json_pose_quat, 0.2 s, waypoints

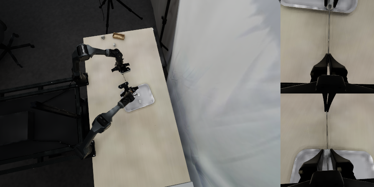R 403 127 40, -1 54 -84, 96 24 14, 20. L 367 291 46, 5 -31 -95, -97 -23 2, 1. Camera 432 -265 1200, 5 28 -96, 98 -18 0
{"right": {"position": [0.403, 0.127, 0.040], "rotation": [0.174, -0.574, -0.768, -0.224], "gripper": 0.020}, "left": {"position": [0.367, 0.291, 0.046], "rotation": [0.107, 0.776, -0.610, 0.116], "gripper": 0.001}}

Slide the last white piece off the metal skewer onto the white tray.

{"right": {"position": [0.418, 0.071, 0.044], "rotation": [0.171, -0.573, -0.768, -0.227], "gripper": 0.010}, "left": {"position": [0.368, 0.291, 0.047], "rotation": [0.106, 0.779, -0.607, 0.116], "gripper": 0.000}}
